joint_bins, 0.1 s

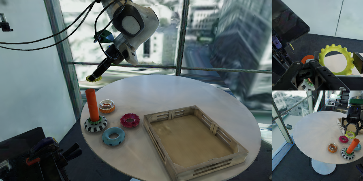R joints 4 20 0 -111 31 92 34, 445 172 238, -57 48 -67, 66 75 -2, 63. Camera 206 -425 495, 55 69 -48, 78 -63 -1

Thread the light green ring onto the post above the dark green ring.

127 125 127 123 128 129 126 151
